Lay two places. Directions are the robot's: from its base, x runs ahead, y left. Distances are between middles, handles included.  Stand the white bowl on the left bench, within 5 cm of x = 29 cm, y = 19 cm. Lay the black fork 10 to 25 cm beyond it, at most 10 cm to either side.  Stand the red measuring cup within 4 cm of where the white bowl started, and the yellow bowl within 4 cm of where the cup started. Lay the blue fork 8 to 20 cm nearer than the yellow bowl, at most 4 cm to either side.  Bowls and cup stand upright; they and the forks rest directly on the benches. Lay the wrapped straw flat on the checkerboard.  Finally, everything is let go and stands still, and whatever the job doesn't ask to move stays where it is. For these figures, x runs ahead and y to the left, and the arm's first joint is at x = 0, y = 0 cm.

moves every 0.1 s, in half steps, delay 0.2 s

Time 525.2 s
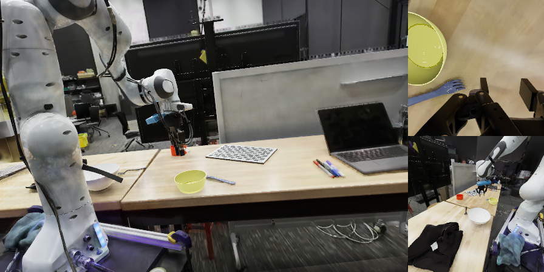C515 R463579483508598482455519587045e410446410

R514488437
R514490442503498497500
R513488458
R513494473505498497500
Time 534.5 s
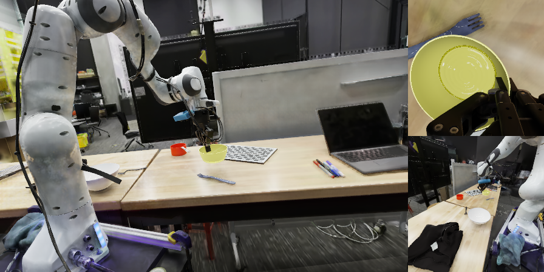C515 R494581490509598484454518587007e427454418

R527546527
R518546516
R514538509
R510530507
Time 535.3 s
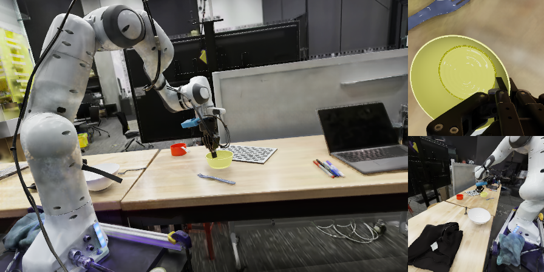C515 R499591497508598481453520586007e436462426

R506518506
R506516506
R508514507
R508510507502502494538
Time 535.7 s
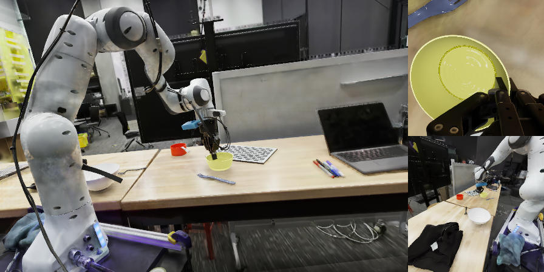C515 R499593497508598481453520586007e436463426

R506508506502502494538
R507506504502502494537
R507506504502502494528
R507506504501502496520
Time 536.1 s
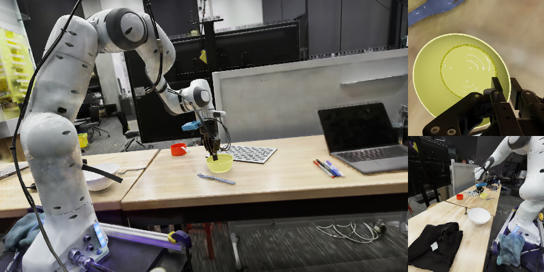C515 R499594497508598481454520586021e437463427

R503506503501502496511
R501504503
hold
hold
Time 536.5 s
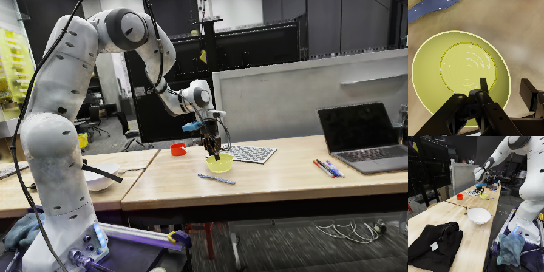C515 R500594497510598482455521587045e437464427

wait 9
R497474503
R493450508
R489414513500500500509
R484386516499500502509
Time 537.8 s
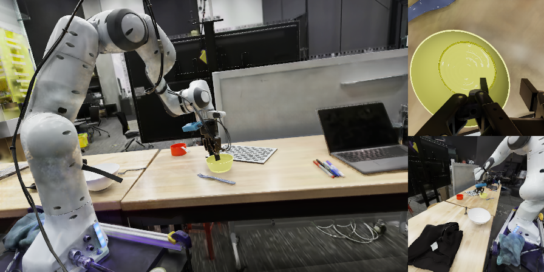C515 R500594498511598482455521587045e436463427

R475356519499500504540
R469338524498500506534
R468350521498498508533
R469370518498498508525
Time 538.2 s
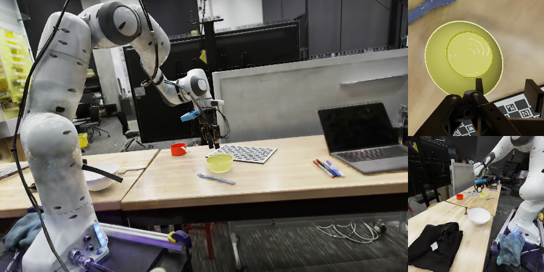C515 R500579501513598483456521587060e432459424

R476420509499498508516
R480462502499498508507
R484490499499498510500
R484500497497496510500
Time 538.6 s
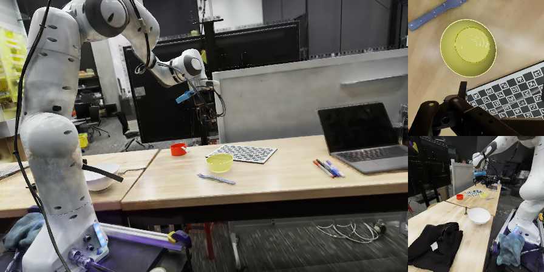C515 R498561504514597483457522588089e426455421

R484500497497496510500
R485500500499496510500
R489498503499498508500
R495498503
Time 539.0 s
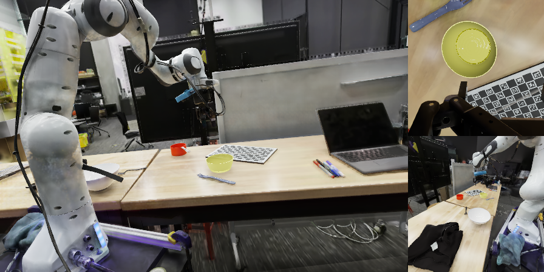C515 R498560503513597482456522587089e426455421

hold
hold
hold
hold
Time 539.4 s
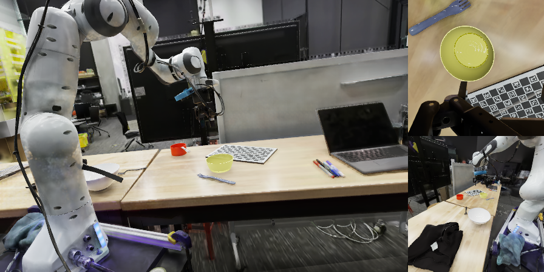C515 R496560503510598482455521587089e426455421

hold
hold
hold
hold
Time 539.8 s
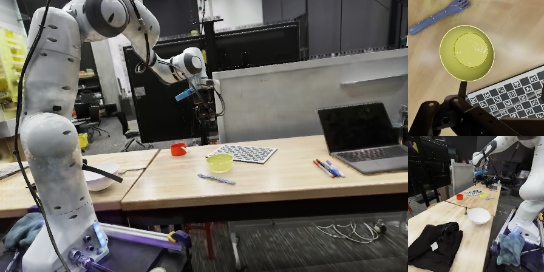C515 R496560504510598482455521587089e427455421

hold
hold
hold
hold
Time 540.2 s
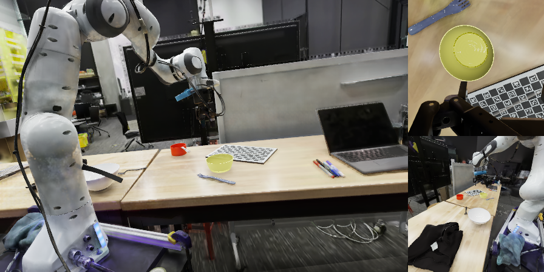C515 R496560504510598482455520587089e427455421

hold
hold
hold
hold
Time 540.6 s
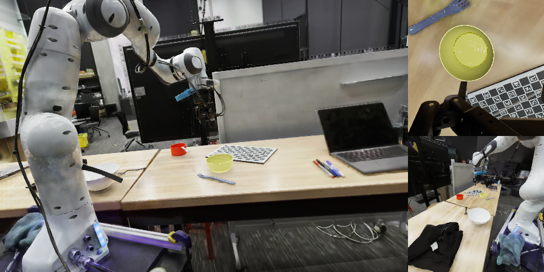C515 R496560504510598482455520587089e427455421

hold
hold
hold
hold
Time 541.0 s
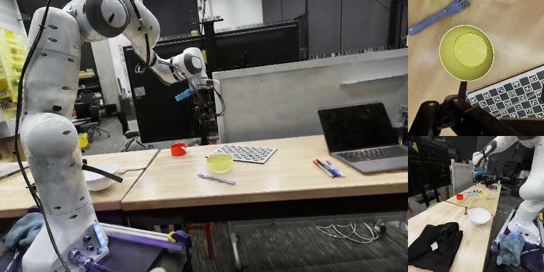C515 R496560504510598482455520587089e427455421

done
